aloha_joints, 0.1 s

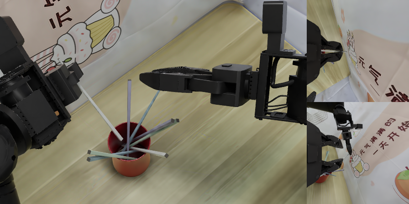R joints 12 -36 23 -149 -76 8 -46, 417 -67 322, 88 37 -31, 5 -71 -70, 43. L joints -50 23 -30 -89 98 71 40, 562 -1 262, 44 -55 -71, -46 -82 35, 3. Camera 166 218 949, 30 -35 -89, -76 -65 0
[-0.874, 0.394, -0.517, -1.545, 1.706, 1.242, 0.698, 0.03, 0.210, -0.634, 0.400, -2.592, -1.332, 0.140, -0.794, 0.46]

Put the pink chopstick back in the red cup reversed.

[-0.738, 0.483, -0.429, -1.665, 1.772, 1.127, 0.672, 0.00, 0.273, -0.586, 0.376, -2.571, -1.353, 0.049, -0.742, 0.47]
